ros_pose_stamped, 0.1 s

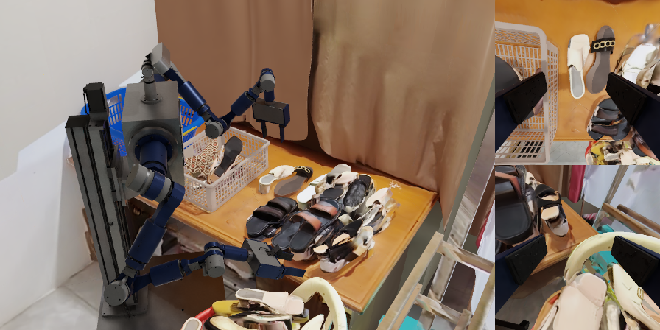R 428 -392 136, 89 9 -44, 18 -97 17, 86. L 477 269 234, 13 7 -99, 77 -64 6, 78. Camera 113 -1492 1312, 12 82 -56, 99 -14 0
right_pose: {position: {x: 0.4278, y: -0.3922, z: 0.1361}, orientation: {x: 0.840, y: 0.124, z: 0.527, w: 0.024}}
right_gripper: {position: 0.0860}
left_pose: {position: {x: 0.4771, y: 0.2689, z: 0.2341}, orientation: {x: -0.902, y: -0.426, z: -0.076, w: 0.004}}
left_gripper: {position: 0.0781}

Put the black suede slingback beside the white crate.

right_pose: {position: {x: 0.4637, y: -0.3750, z: 0.1272}, orientation: {x: 0.861, y: 0.153, z: 0.483, w: -0.043}}
left_pose: {position: {x: 0.4772, y: 0.2689, z: 0.2342}, orientation: {x: -0.902, y: -0.426, z: -0.076, w: 0.004}}
left_gripper: {position: 0.0774}
